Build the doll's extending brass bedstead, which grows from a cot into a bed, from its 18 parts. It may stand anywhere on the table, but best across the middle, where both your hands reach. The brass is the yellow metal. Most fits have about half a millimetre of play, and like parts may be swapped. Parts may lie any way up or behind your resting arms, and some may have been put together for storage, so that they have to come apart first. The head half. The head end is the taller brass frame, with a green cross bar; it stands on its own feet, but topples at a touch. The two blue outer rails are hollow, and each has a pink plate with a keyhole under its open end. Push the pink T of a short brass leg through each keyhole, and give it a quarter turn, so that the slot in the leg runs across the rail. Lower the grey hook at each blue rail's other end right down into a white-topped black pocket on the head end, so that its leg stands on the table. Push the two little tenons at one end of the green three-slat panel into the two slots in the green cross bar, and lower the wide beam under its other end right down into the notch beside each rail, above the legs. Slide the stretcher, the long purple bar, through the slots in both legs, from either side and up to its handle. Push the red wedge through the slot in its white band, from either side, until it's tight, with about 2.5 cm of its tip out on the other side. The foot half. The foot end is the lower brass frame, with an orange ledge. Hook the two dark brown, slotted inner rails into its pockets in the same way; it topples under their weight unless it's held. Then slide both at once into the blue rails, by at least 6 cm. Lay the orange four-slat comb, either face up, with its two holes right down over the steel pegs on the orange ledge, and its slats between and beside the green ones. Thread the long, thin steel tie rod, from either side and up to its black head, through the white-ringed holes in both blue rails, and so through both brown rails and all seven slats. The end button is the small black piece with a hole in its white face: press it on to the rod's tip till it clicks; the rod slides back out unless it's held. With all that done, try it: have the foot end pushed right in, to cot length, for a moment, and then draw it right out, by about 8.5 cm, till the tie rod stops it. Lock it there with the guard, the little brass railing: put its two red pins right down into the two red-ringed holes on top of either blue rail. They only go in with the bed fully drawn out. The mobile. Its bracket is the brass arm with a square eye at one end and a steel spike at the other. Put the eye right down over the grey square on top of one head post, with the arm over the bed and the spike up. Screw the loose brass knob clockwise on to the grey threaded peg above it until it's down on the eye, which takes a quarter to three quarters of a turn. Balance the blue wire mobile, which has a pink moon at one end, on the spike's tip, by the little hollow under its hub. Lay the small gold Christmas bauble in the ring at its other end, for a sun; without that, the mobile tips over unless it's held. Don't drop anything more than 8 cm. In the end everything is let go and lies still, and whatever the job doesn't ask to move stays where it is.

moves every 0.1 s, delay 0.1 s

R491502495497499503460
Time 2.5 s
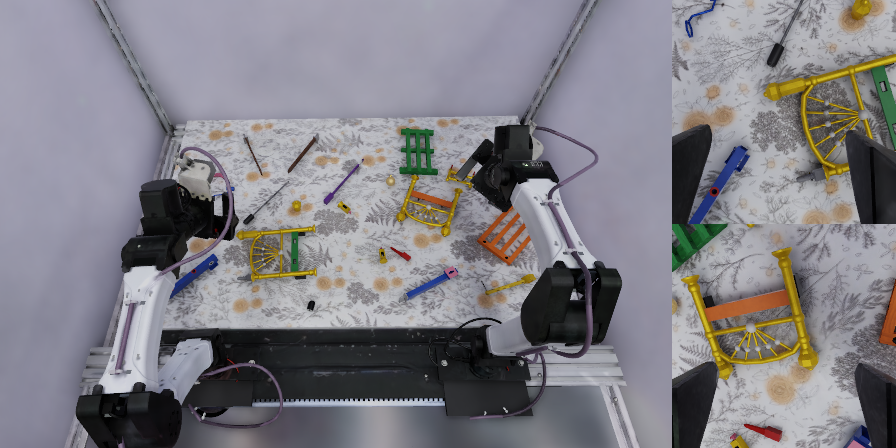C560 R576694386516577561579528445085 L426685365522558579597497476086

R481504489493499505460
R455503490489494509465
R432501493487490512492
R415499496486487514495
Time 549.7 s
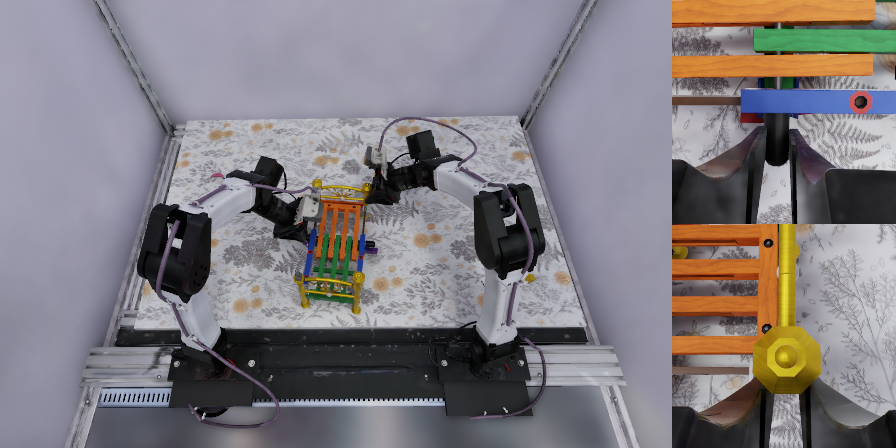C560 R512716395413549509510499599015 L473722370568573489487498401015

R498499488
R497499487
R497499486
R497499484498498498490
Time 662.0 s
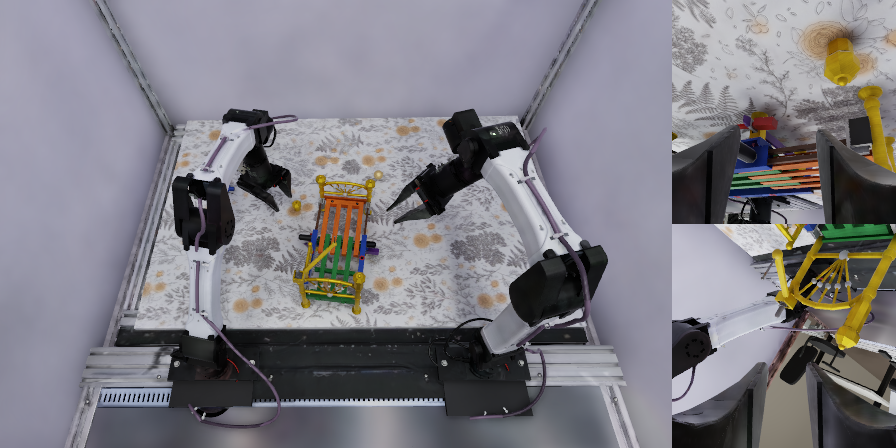C560 R521669354434575499556549433026 L459720397509599493557501582049

L514505521508501506500
L502496511505499502500
L497491511505498501500
L497491510504498500500
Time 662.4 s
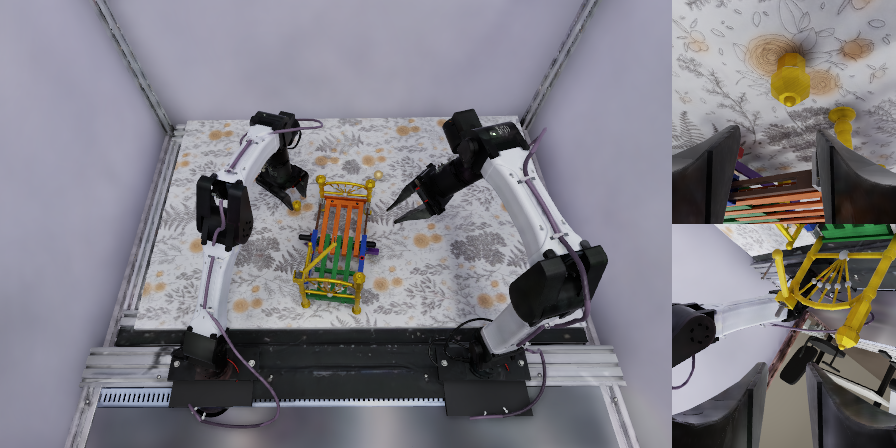C560 R521669354434575499556549433026 L464724399503600496559501580049

L498490510504499500500
L499490510504499499500
L498492509504499499500
L498495505
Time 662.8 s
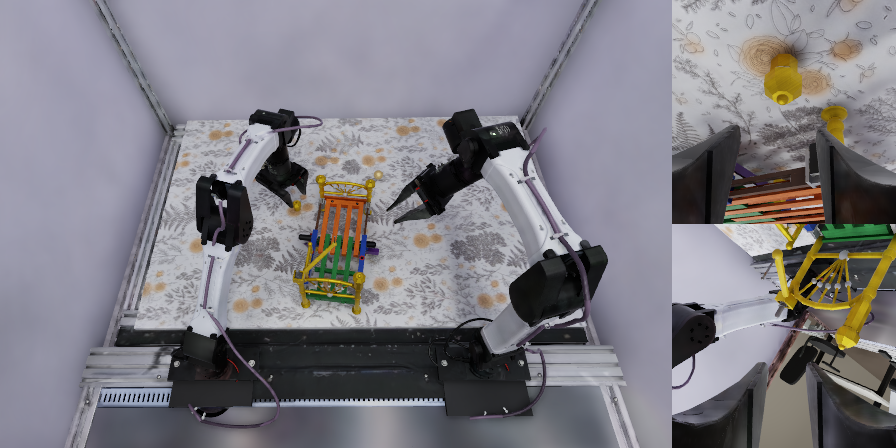C560 R521669354434575499556549433026 L464722402504600499559498581049

L498498502
L499498501
L500498500
L501498500
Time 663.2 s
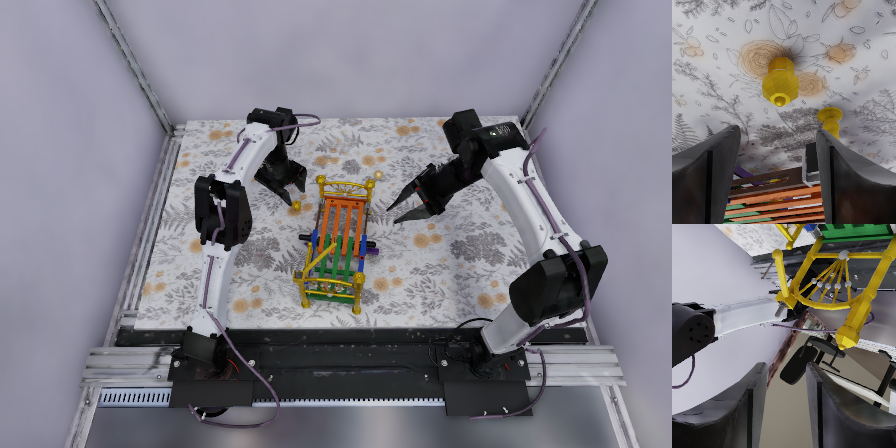C560 R521669354434575499556549433026 L463722402504600500558498581049

L501498500
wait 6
L502502505502500499500
L504506510504499499500
L504516508504499499500
L503523504
L501527498499499500500
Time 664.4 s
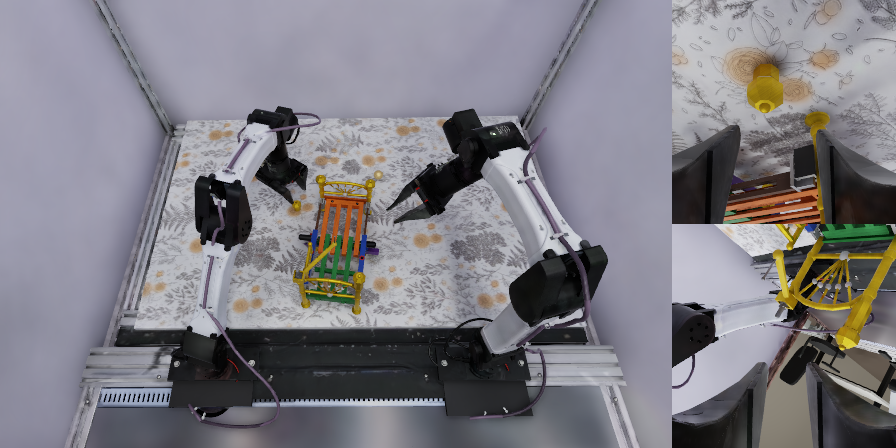C560 R521669354434575499556549433026 L464728403504600501558497582049

L502518499
L503511502
L502510500
L502508498
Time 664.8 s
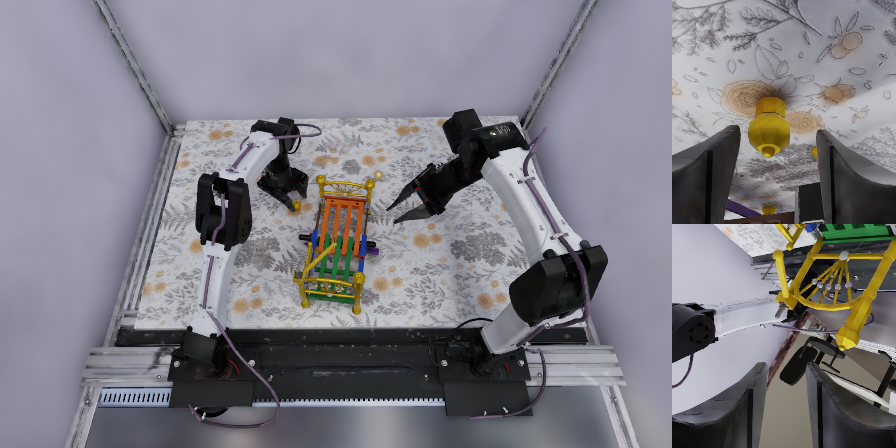C560 R521669354434575499556549433026 L464733403504600501557497582049

L502503499
L501502498500501500500
L501501497
L501502496
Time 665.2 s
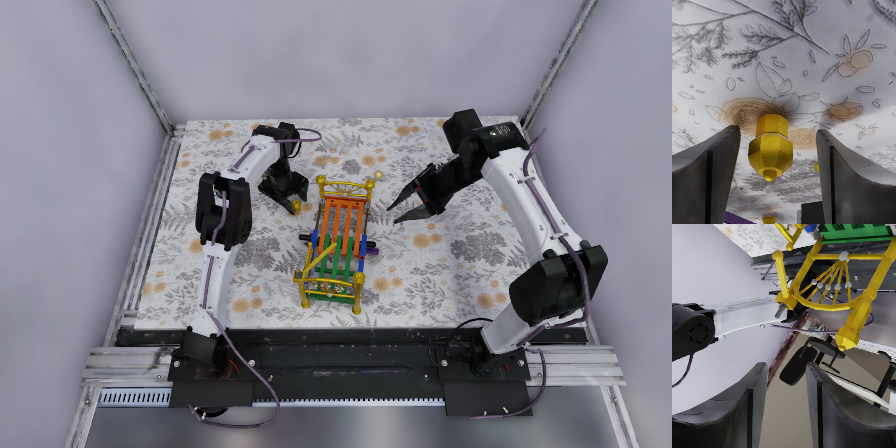C560 R521669354434575499556549433026 L464735403504600501557497582049

L501502496499501500500
L500501496
L501498497
L501498497
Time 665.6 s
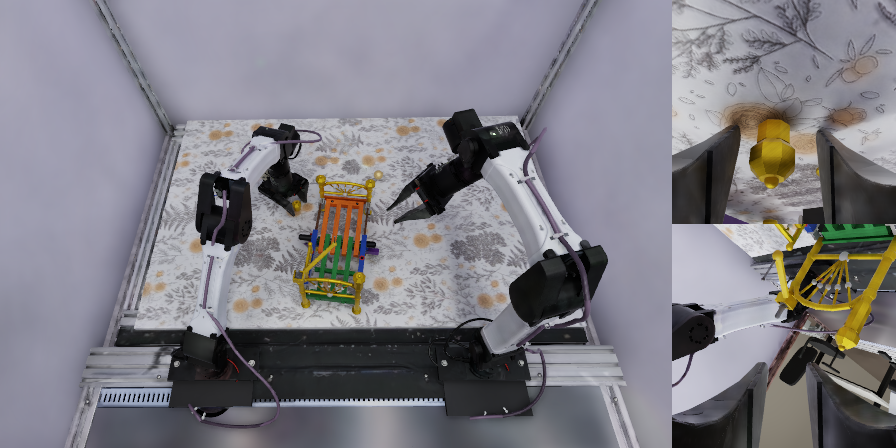C560 R521669354434575499556549433026 L463736402504600500557498582049

L501498497
L501498497
L501498497
L500498497
L500498497
L500498497
L500499497
L500498498
L499498498
L500498499
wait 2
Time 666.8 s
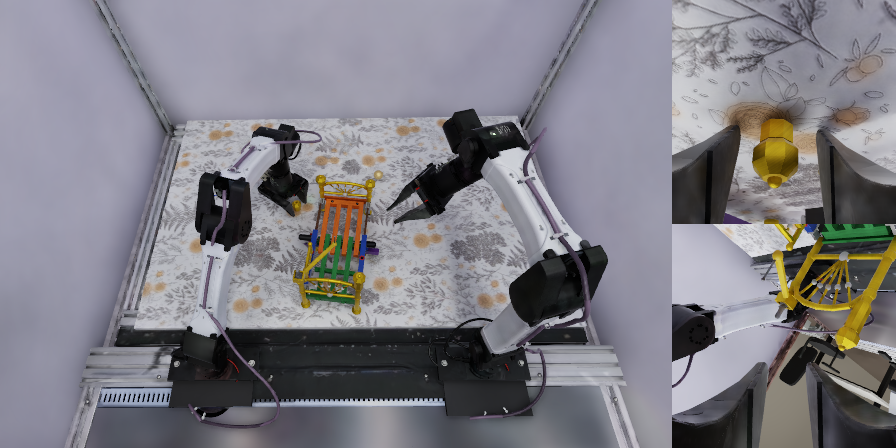C560 R521669354434575499556549433026 L463736402504600500557498582049

hold
L500499500500500500460
L500499500500500500460
L500499500500500500460
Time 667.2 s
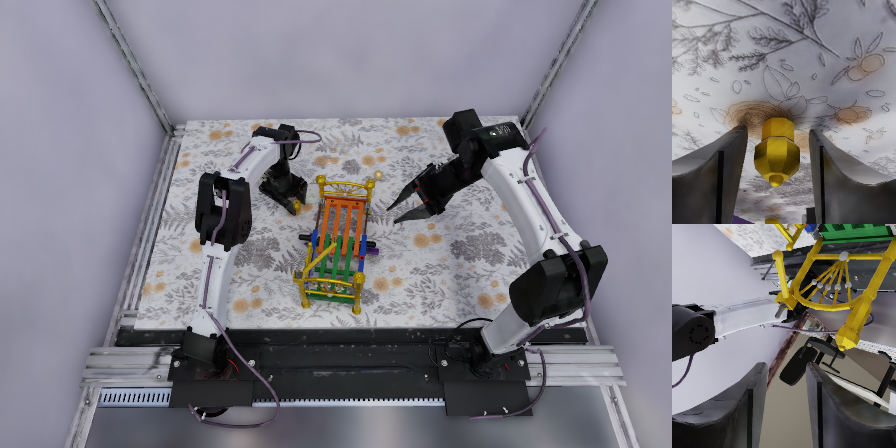C560 R521669354434575499556549433026 L463736402504600500557498582025

L500500501500500500476
L500499501500500500476
L500499501501500500476
hold
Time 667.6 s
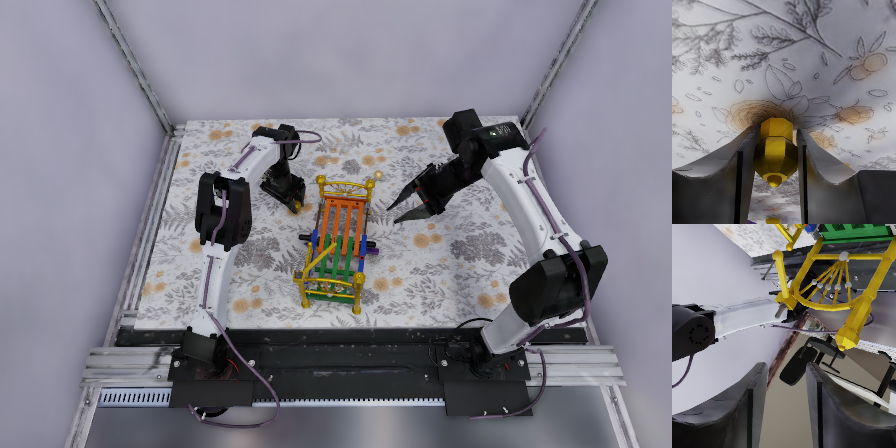C560 R521669354434575499556549433026 L463736402504600499557499582024

hold
hold
hold
hold
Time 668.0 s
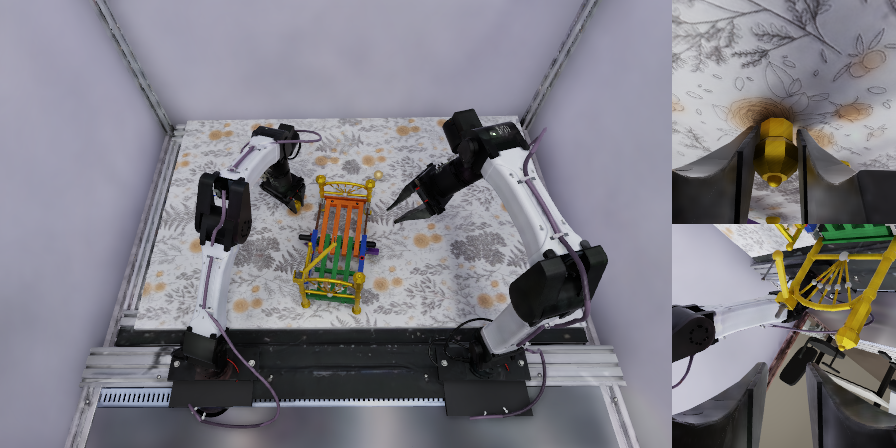C560 R521669354434575499556549433026 L463735402504600500557498582024

hold
hold
hold
hold
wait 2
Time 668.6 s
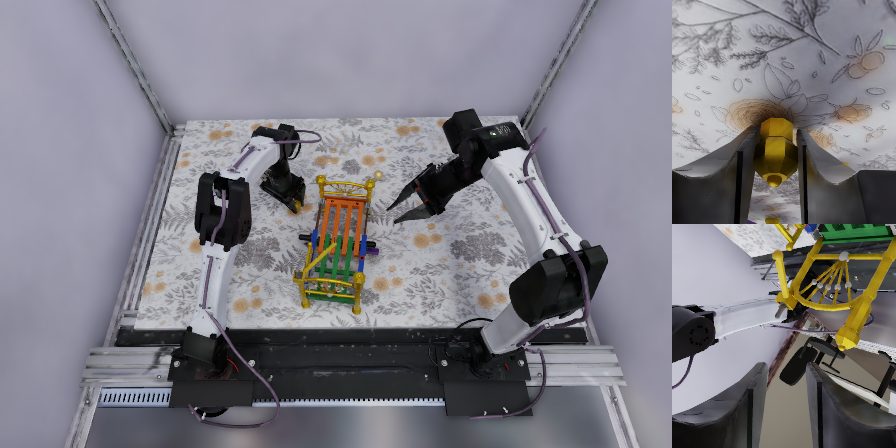C560 R521669354434575499556549433026 L463736402504600500557498582024

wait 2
L500497500
L500494500
L500484500
L499474500
L496460509504500500490
L494449519510499501490
L489437534522499502490
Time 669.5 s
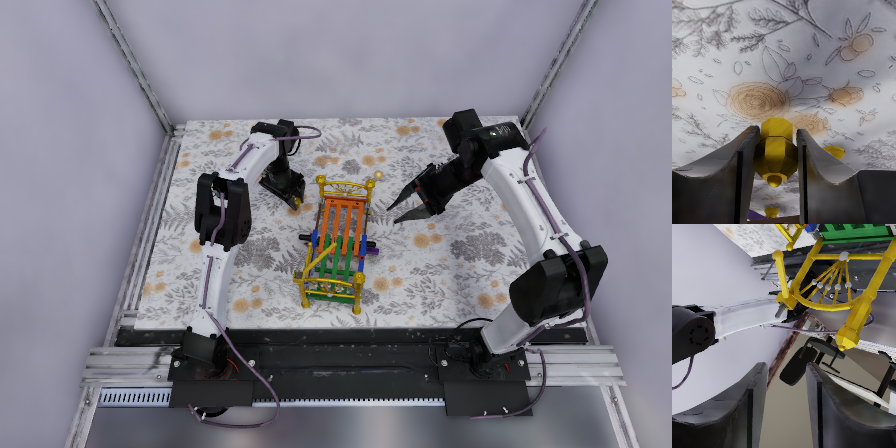C560 R521669354434575499556549433026 L464727405504600505557493582024

L485429546531498503490
L488418544537496503490
L494410542541494501490
L507412518536494498490
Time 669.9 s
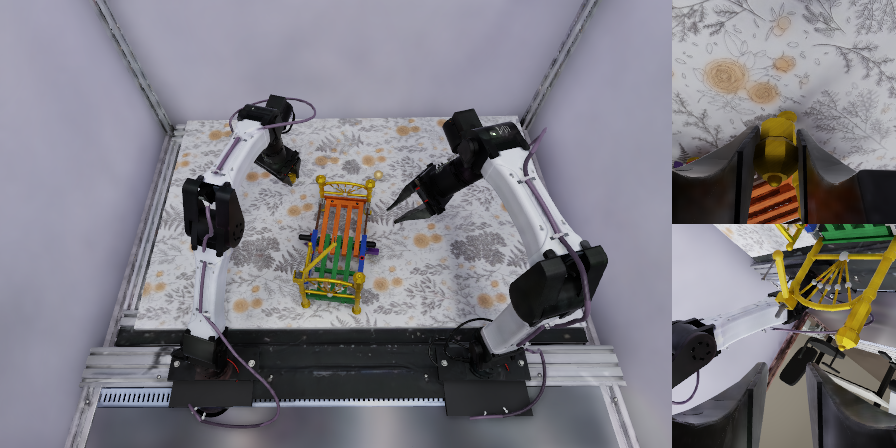C560 R521669354434575499556549433026 L461706413502595532556472578024

L519419496529494495490
L531437470518496492490
L539452454510498490490
L536471439501498490490
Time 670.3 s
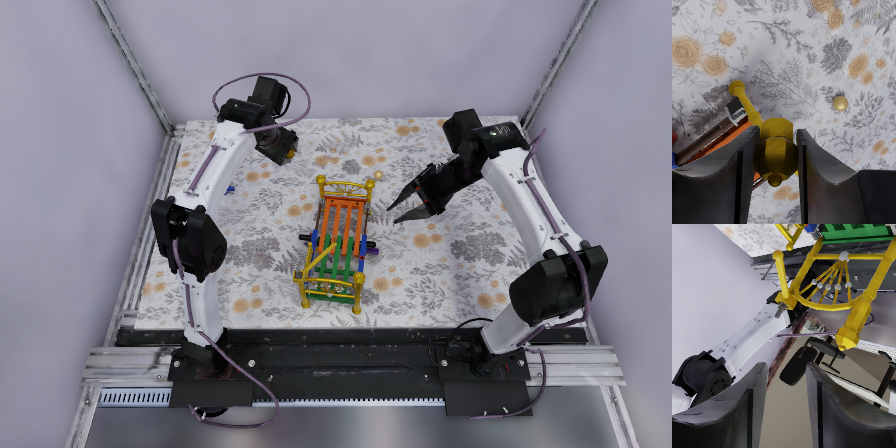C560 R521669354434575499556549433026 L467682404507584554553451569024

L531482432494498490490
L524494424487498491490
L520501418483499493490
L514510412478499495490
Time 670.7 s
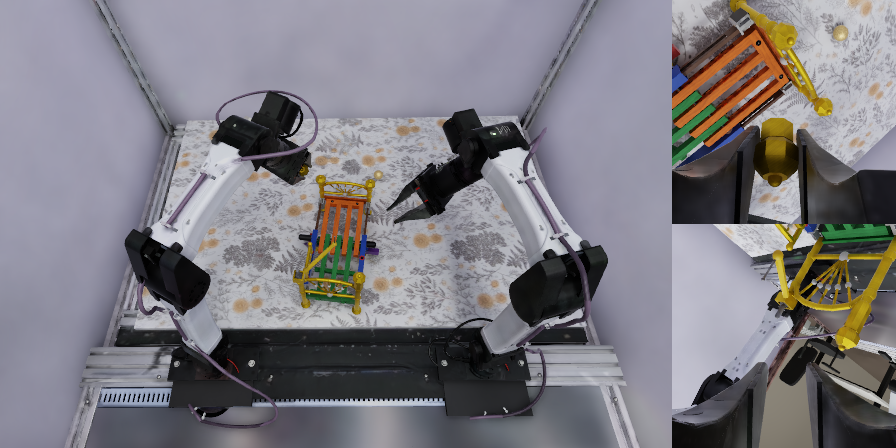C560 R521669354434575499556549433026 L475674381515585550550450570024

L509513409475499496490
L501517407472499499490
L495519407470498501490
L488523411470497505490
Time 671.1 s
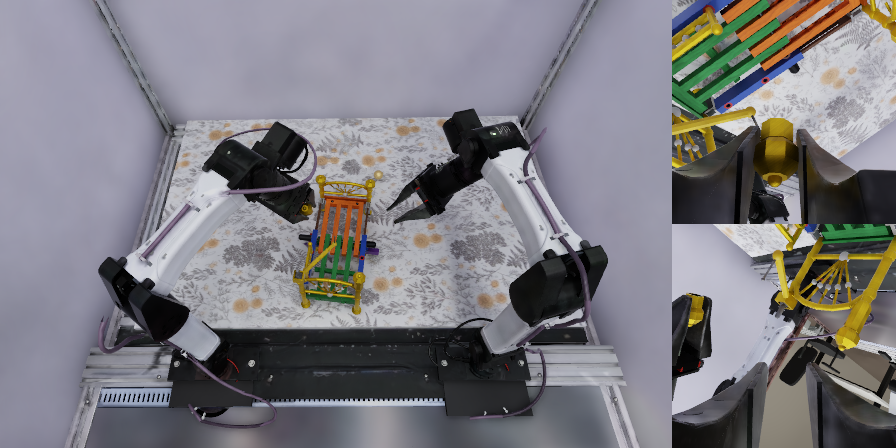C560 R521669354434575499556549433026 L476676350519594529552465578024

L483525415470497507490
L485523439476496507490
L490518461482496506490
L497512482488496504490
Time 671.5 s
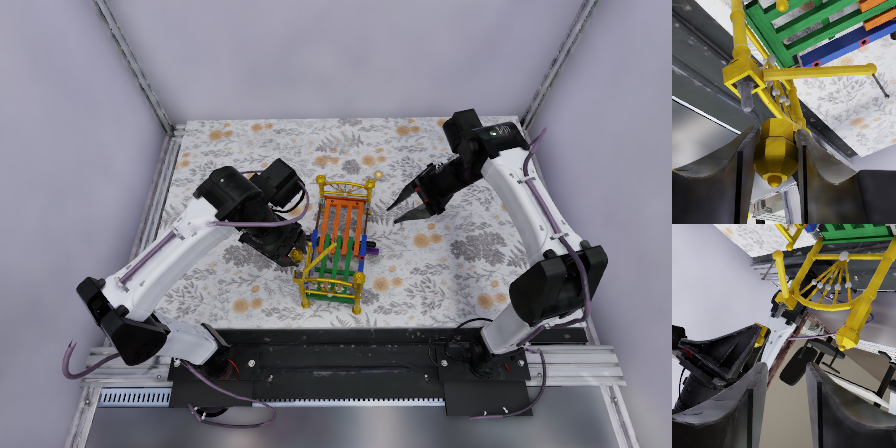C560 R521669354434575499556549433026 L472680333515598513552481583024

L501510492491497504490
L503508495493498503490
L503508496493498503490
L503508497494498503490
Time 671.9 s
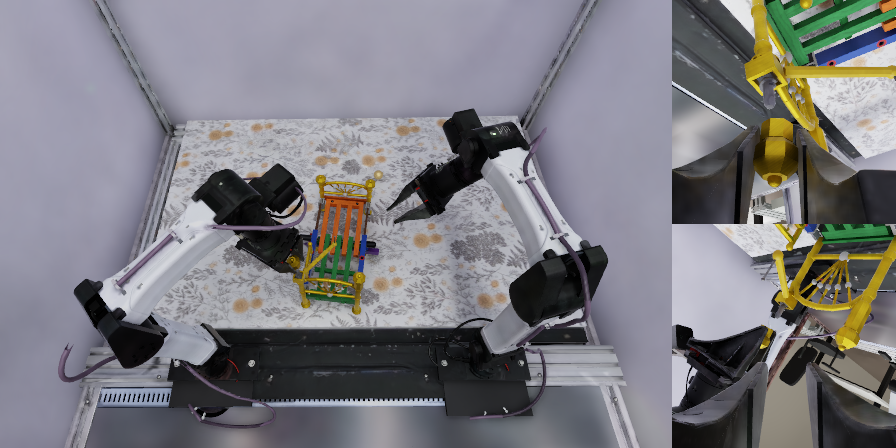C560 R521669354434575499556549433026 L471680331514598511551483584024

L503508497494498503490
L503508498494499503490
L503507499496499502490
L502504500
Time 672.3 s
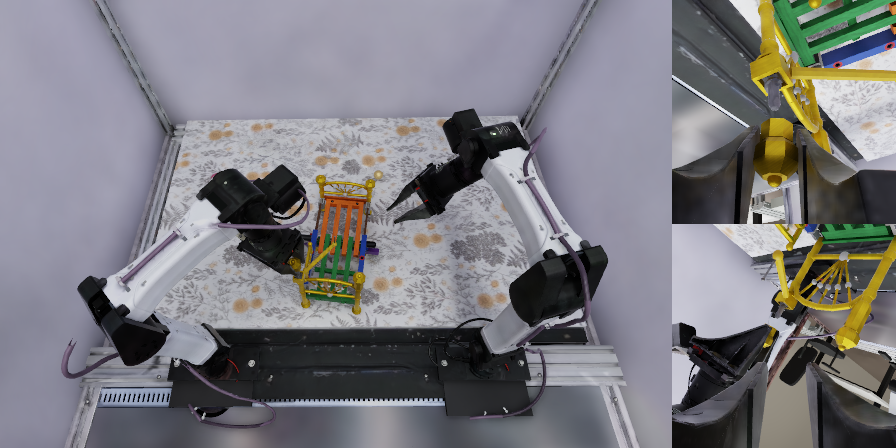C560 R521669354434575499556549433026 L472682331512599507550488586024

hold
hold
hold
L499500500500501500490
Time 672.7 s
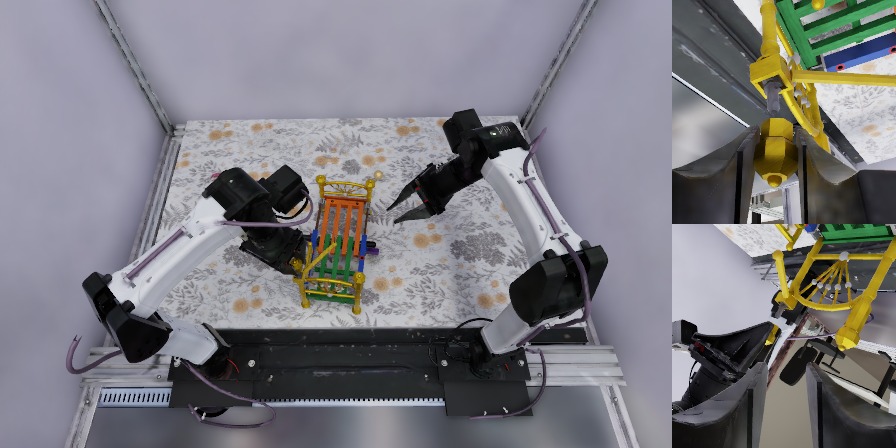C560 R521669354434575499556549433026 L472682331512599506550489586024

hold
L499502500499501502490
L498504500498501503490
L498505500497501504490
L498505500497501505490
L498504501498501504490
L499501501
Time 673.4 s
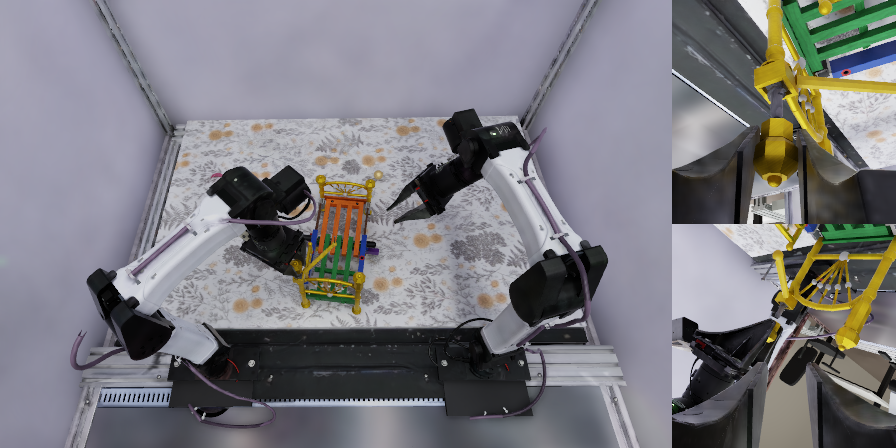C560 R521669354434575499556549433026 L472684330508600502550494586024

L499499501
L499498501
L499498502
L499498502
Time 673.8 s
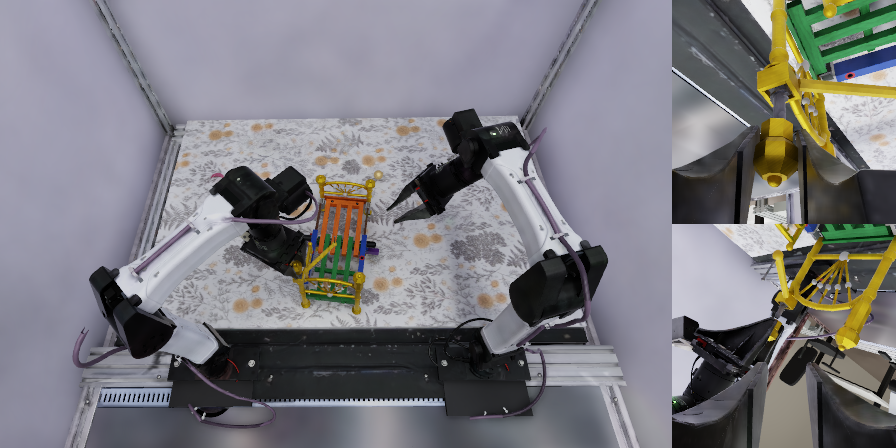C560 R521669354434575499556549433026 L472684330508600502550495586024

L500498503
L500497502
L500497502
hold
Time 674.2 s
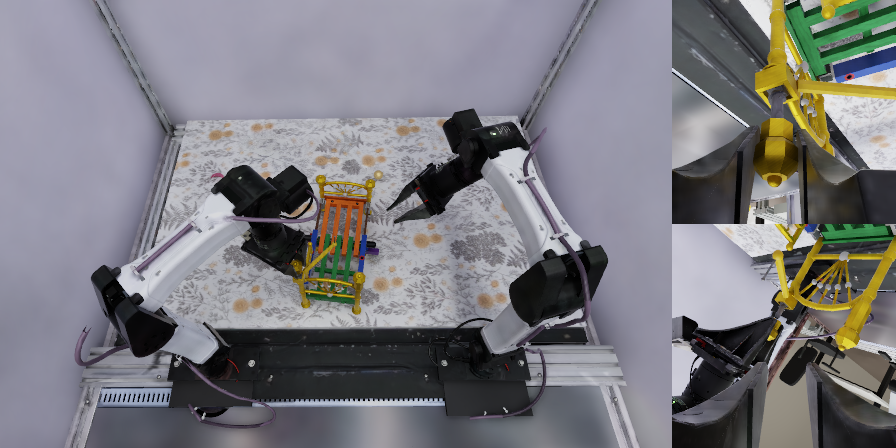C560 R521669354434575499556549433026 L472684331508600503551494586024

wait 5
L499501499
L499502499499500501490
L499504498498499502490
L499506498497499504490
L499508498497499504490
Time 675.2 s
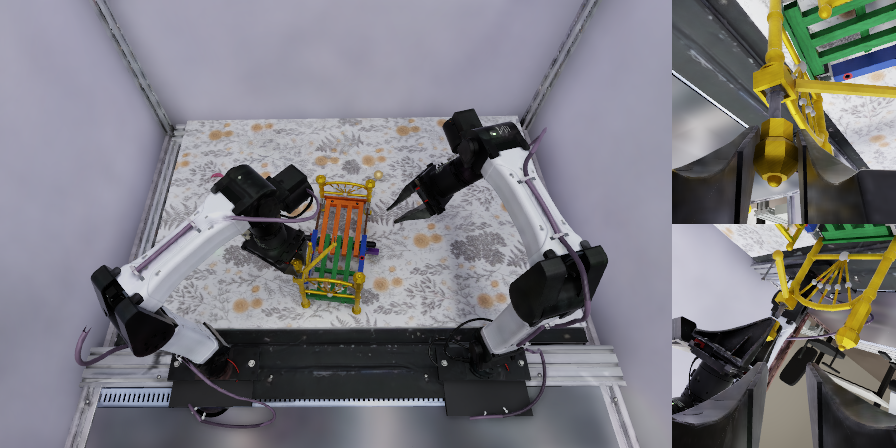C560 R521669354434575499556549433026 L472684331506600502551495586024

L498509498497499504490
L497508498497499503490
L497509498498499502490
L497509498498499502490
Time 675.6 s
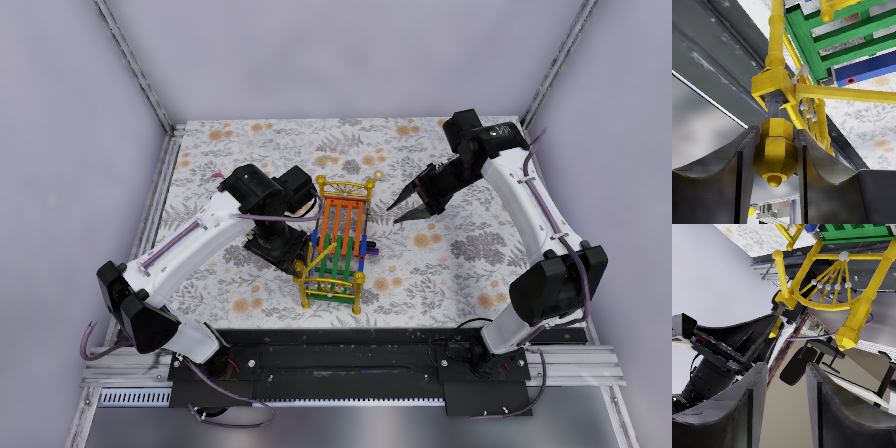C560 R521669354434575499556549433026 L472685331505600501552496586024

L497508498498499502490
L497508498498499502490
L497508498498499502490
L497508498498499502490
L497508498498499502490
L498507498
L499505499
L500503500
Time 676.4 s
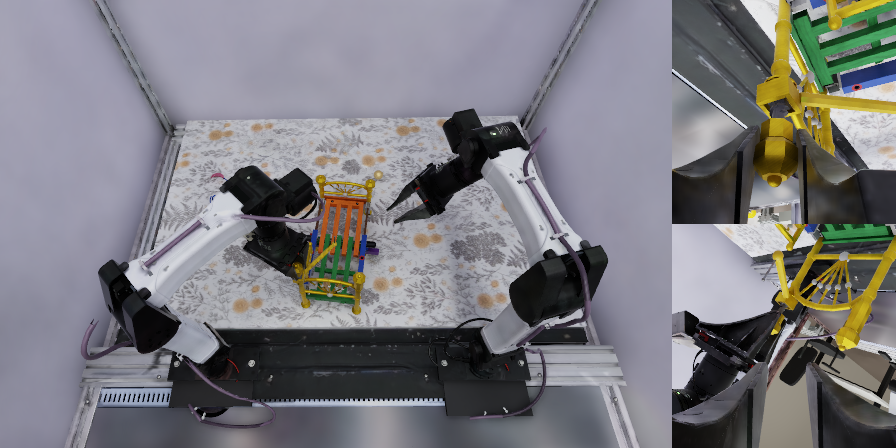C560 R521669354434575499556549433026 L472687330503600500552499586024

hold
hold
hold
hold
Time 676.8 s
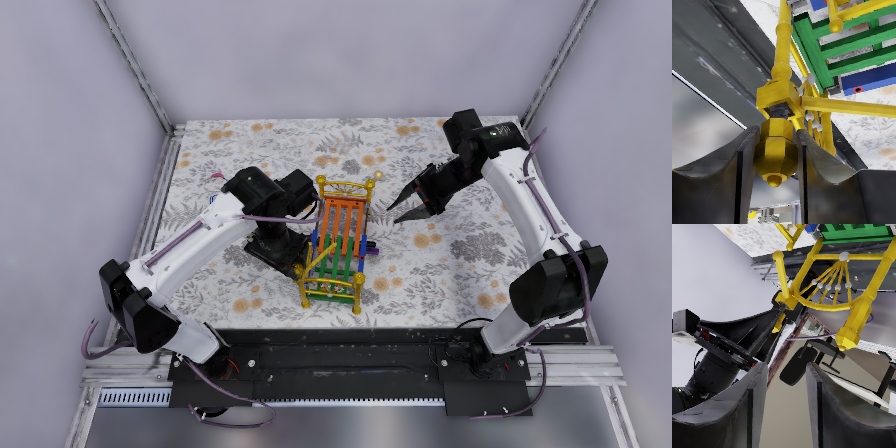C560 R521669354434575499556549433026 L472687330503600500552499586024

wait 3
L501500500
L501502500
L501504501
L501506501
L501505501
L501504501
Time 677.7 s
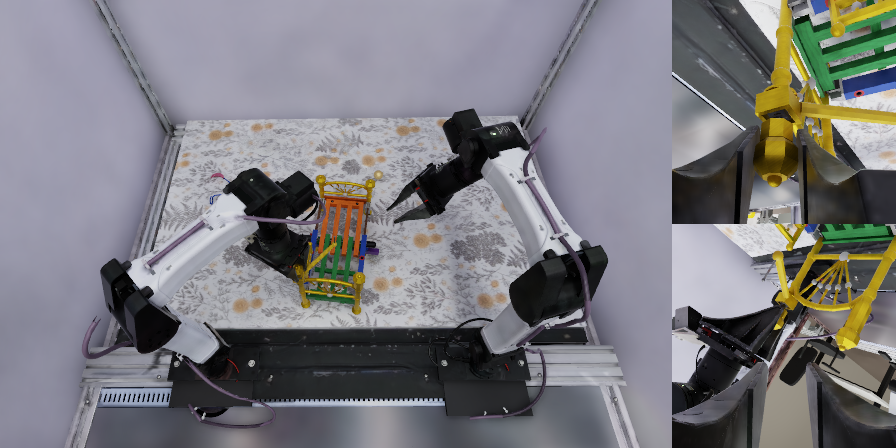C560 R521669354434575499556549433026 L472689330503600499551500586024

L501503501
L501503501
L501503501
L501503501
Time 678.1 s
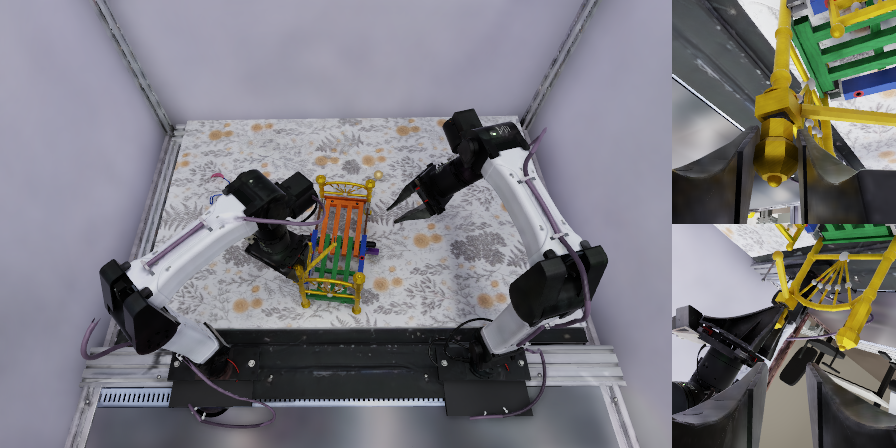C560 R521669354434575499556549433026 L472689330503600499551499586024

L501503501
L501503500
L501503500
L501503501
L501503501
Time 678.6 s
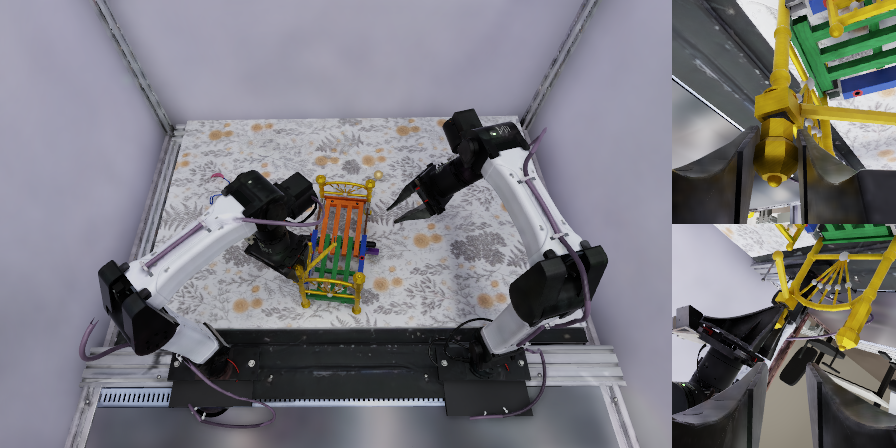C560 R521669354434575499556549433026 L472689330504600500551498586024

L501503501
L501503500
L500503501
L500503501
L500503501
L500503501500503501508
L500503501500506501500
L501503501500518501500
L501503502500528501500
L501503502500538502500
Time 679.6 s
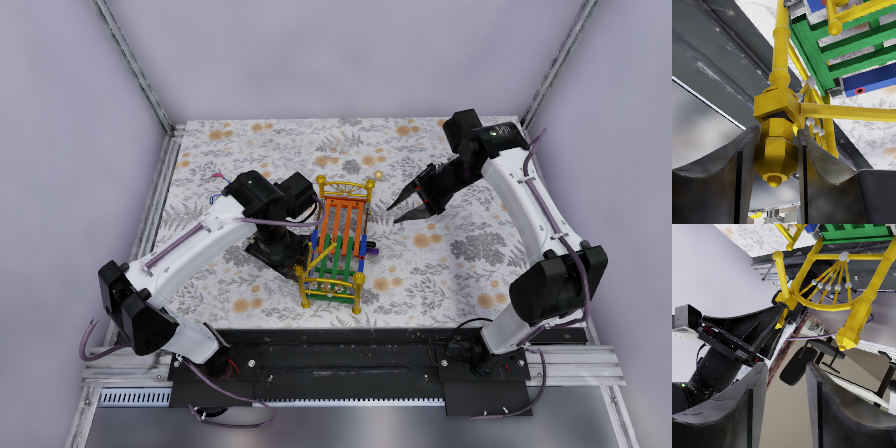C560 R521669354434575499556549433026 L472689330505600500559497581025

L502503503500544502500
L502503503500547502500
L502503504500548502500
L502503503500549502500
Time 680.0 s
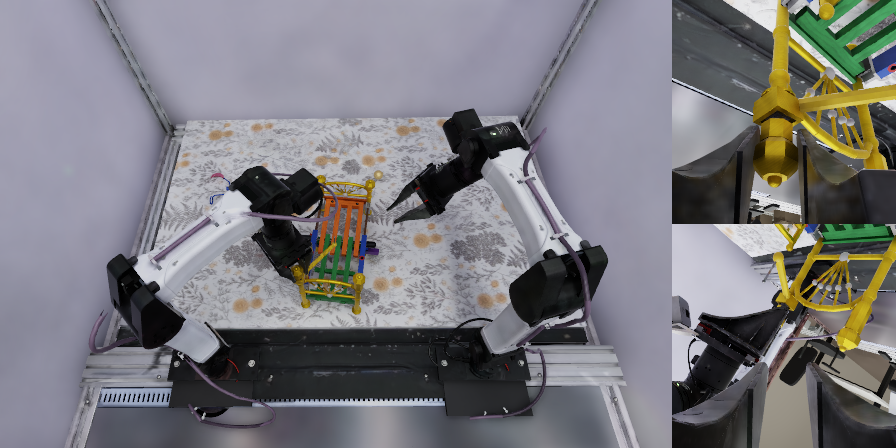C560 R521669354434575499556549433025 L472690330504600499585497553025

L502503503500549502500
L502503502501550502500
L502500504502549501500
L502498505503549500500
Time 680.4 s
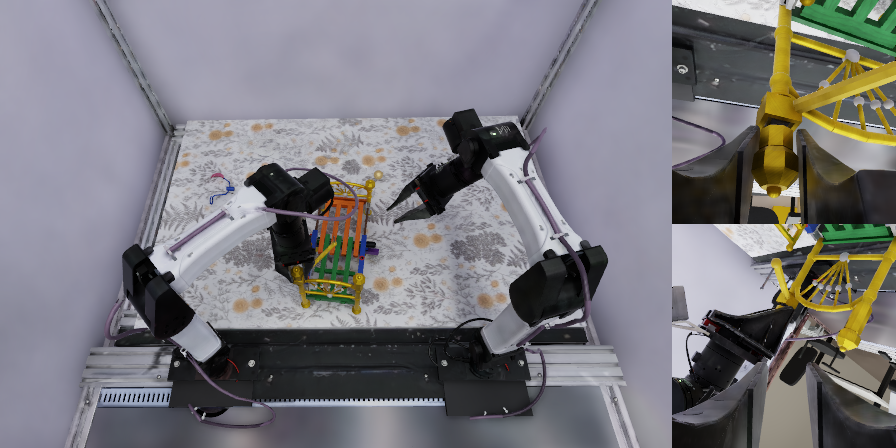C560 R521669354434575499556549433025 L472691329502600495600498507024

L503498506503550500500
L503498506503550500500
L503498506502550500500
L503498505502549500500
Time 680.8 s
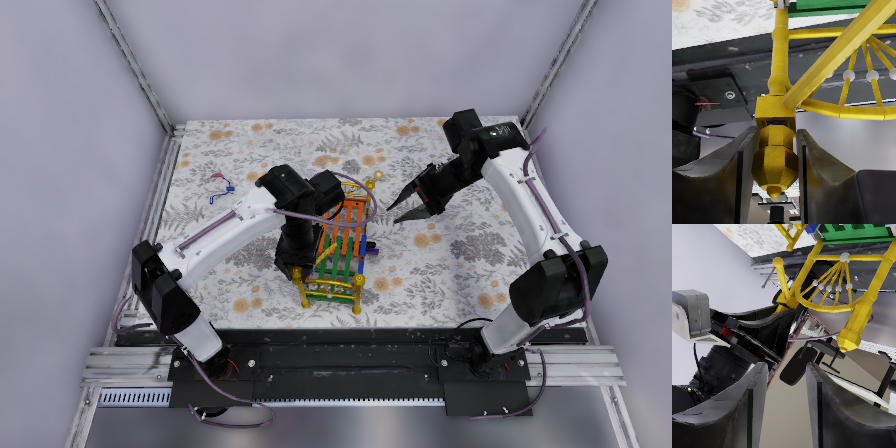C560 R521669354434575499556549433025 L473691329501600496595498470025

L502498505502550500500
L502498504502552500500
L502498505502553500508
L503498506502553500500
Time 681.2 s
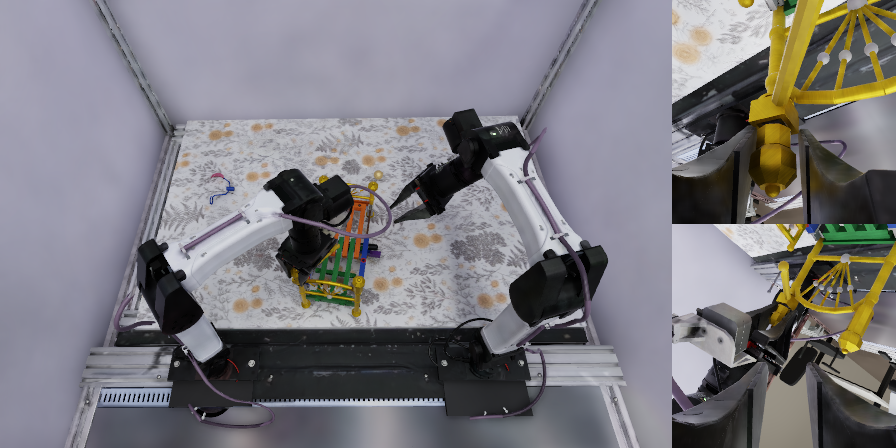C560 R521669354434575499556549433025 L472691329499600496571497430028

L503498506502553500500
L504498506502547500500
L505497506502541499500
L506497505501528498500
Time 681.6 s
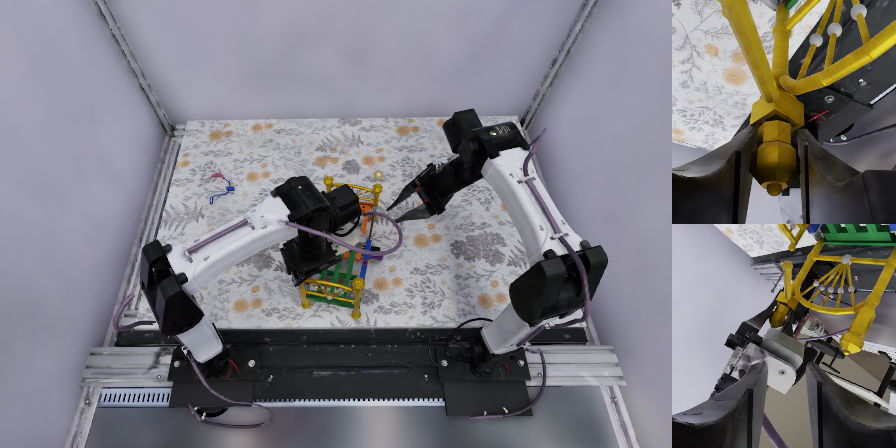C560 R521669354434575499556549433025 L471692329495600497538499407026

L506497505501519497500
L506497504501511497500
L506497503501507497500
L506497503501505497500
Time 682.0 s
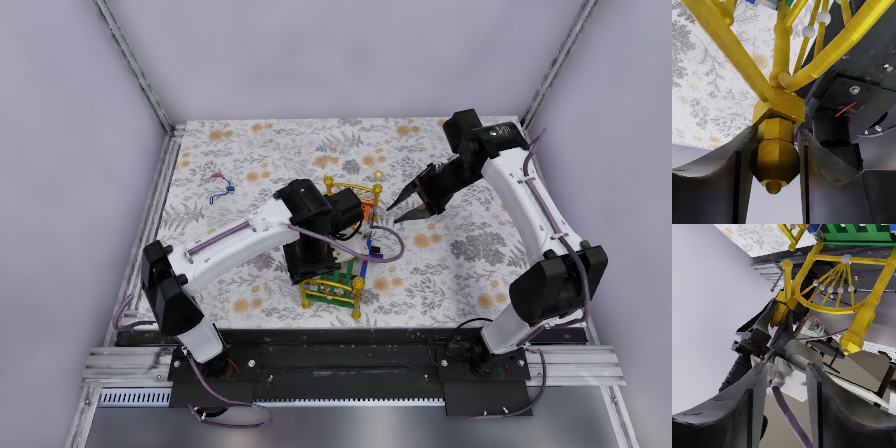C560 R521669354434575499556549433025 L471692330495600498528499404026

L506497503501504497500
L506497503501503497500
L506497502501502497500
L506498502501501497500
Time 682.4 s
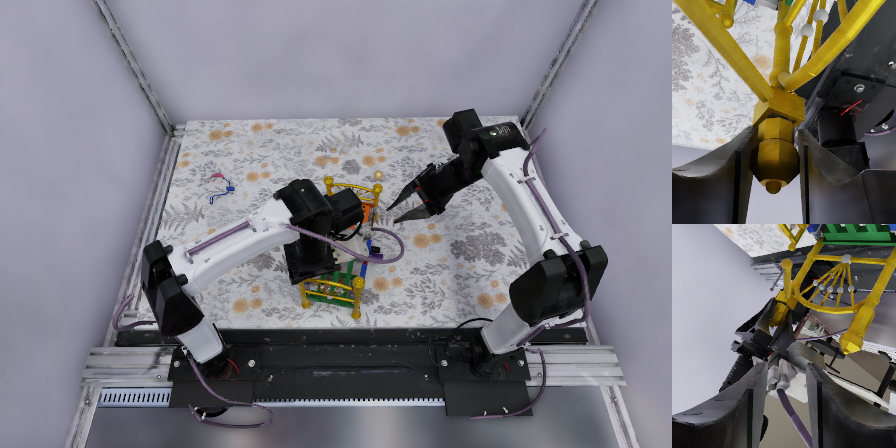C560 R521669354434575499556549433025 L471692330495600498526499403026

L506498502
L506498502
L506498502
L506498502
L506498502
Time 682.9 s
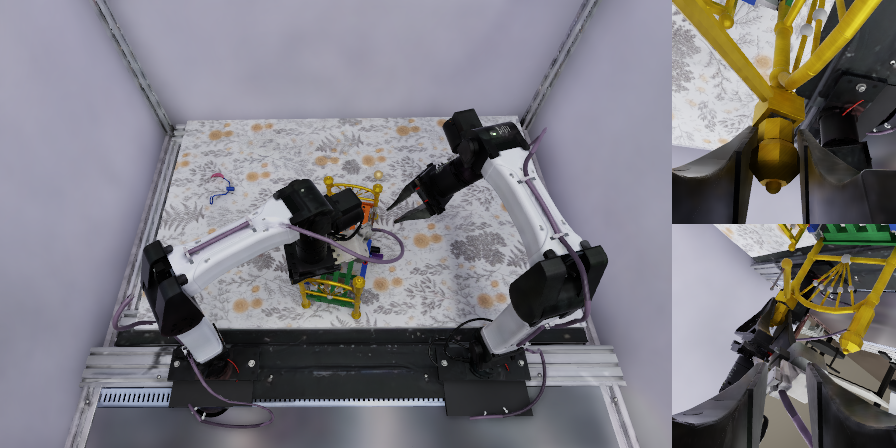C560 R521669354434575499556549433025 L471691330495600498525499403026

L505498501
L503499500
L502500500
hold
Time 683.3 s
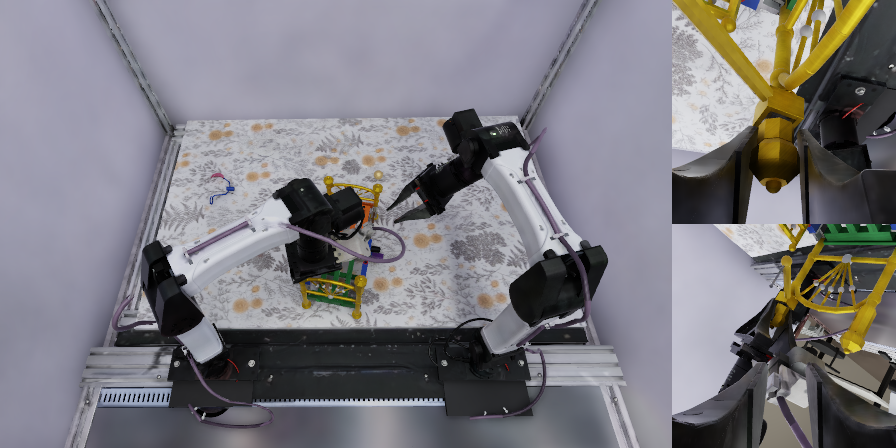C560 R521669354434575499556549433025 L472691330496600498525499403026

hold
L501500501500499500514
L501500501500499500512
L500500500500499500510
L494501497499499503500
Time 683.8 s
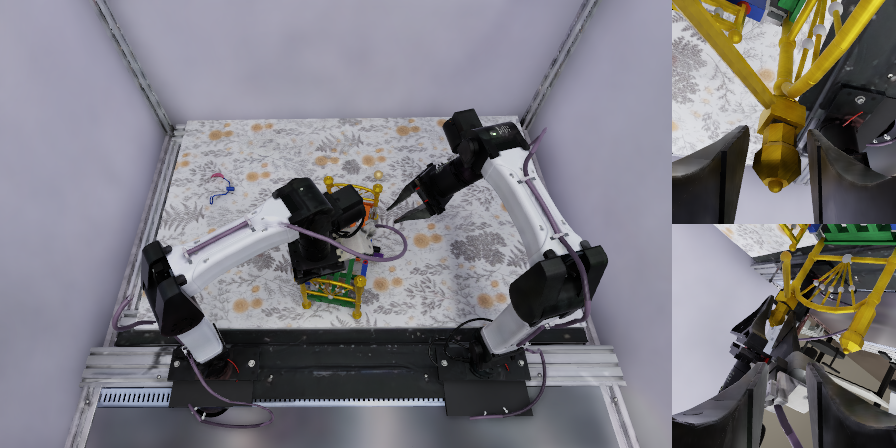C560 R521669354434575499556549433025 L475691331501600500525500403038

L491499496498497504500
L490498496498495504500
L491496497498484504500
L492495497498473503500
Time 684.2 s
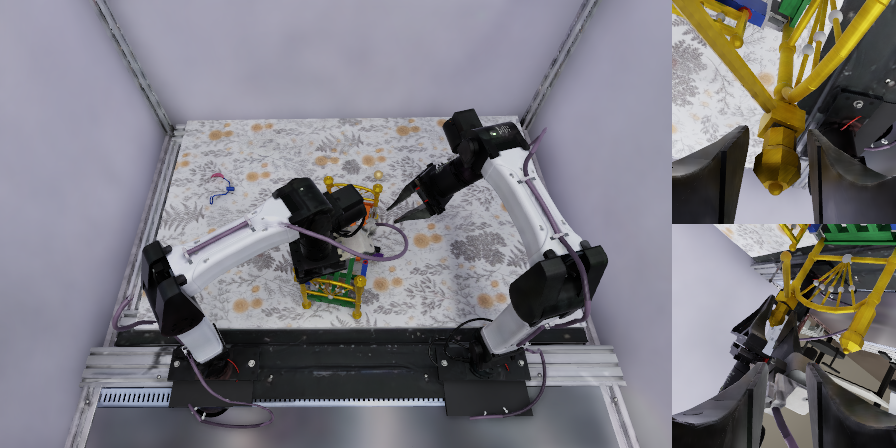C560 R521669354434575499556549433025 L475691331501600500530500405038

L492495497497462503500
L491496497497455502500
L491496497496451502500
L492496496497449502500
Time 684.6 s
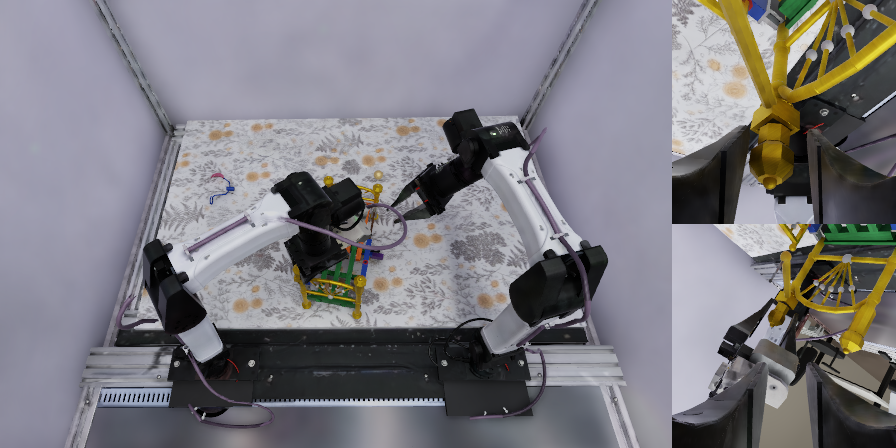C560 R521669354434575499556549433025 L475690331502600499564498423038

L493496496497449502500
L493496496497448502500
L492496497497448502500
L492496497497447502500
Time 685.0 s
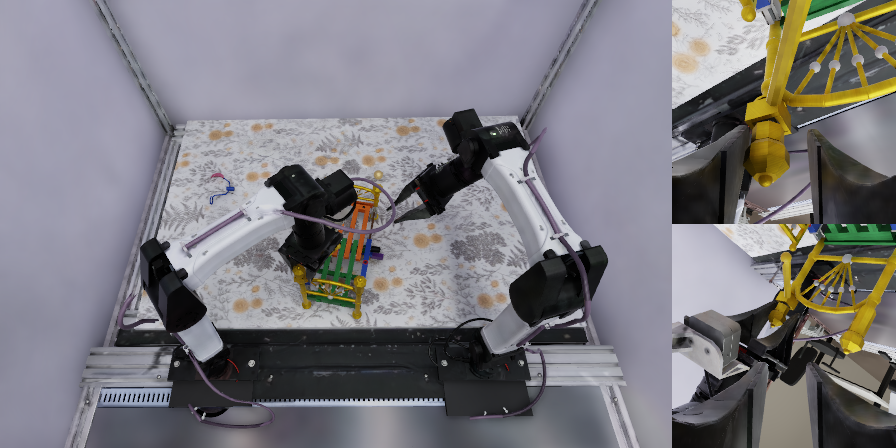C560 R521669354434575499556549433025 L476690331503600499589497455038

L492496496497447501500
L492496494498447501500
L492497493498448501500
L492497492498448501500
